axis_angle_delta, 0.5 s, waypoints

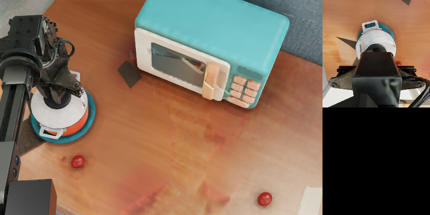R 293 189 94, -1 0 -100, 6 -100 0, 12. Camera 82 -108 768, 36 20 -91, 49 -87 0

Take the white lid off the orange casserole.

position: -2.1 -5.6 1.6; rotation: 0.73 0.10 -0.67 0.5; gripper: 0.0
